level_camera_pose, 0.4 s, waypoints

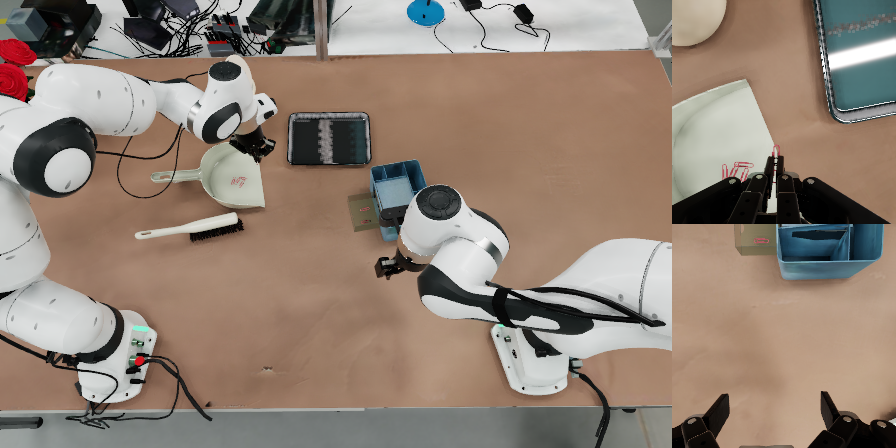R 162 955 308, 1 100 0, 98 -1 20, 88. L -230 1058 692, 3 100 0, 98 -3 -18, 7. Camera 1141, 0 91 41, 100 0 0
R541739327501600500598499520088 L443764423503600500598497482007

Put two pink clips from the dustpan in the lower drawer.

R541739327501600500598499520089 L474765407513599507577494437000
